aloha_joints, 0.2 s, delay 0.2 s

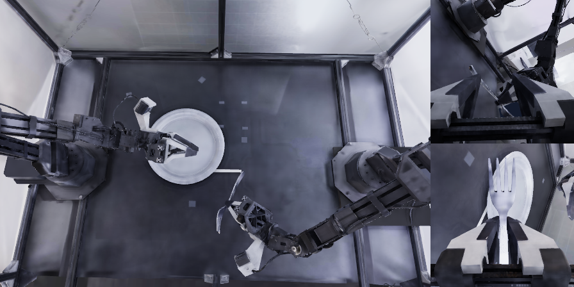R joints 34 11 26 -74 54 33, -116 -28 136, 45 72 -54, 40 38 84, 7. L joints 11 -11 62 26 -50 -76, 18 68 204, -12 -99 -7, -49 0 87, 37. Camera -161 0 875, 28 2 -96, 2 -100 -1
[0.191, -0.185, 1.079, 0.448, -0.877, -1.334, 0.62, 0.593, 0.195, 0.453, -1.286, 0.950, 0.572, 0.12]

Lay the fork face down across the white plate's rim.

[0.240, -0.036, 1.011, 0.537, -1.002, -1.621, 0.60, 0.600, 0.157, 0.643, -1.735, 1.072, 0.843, 0.00]
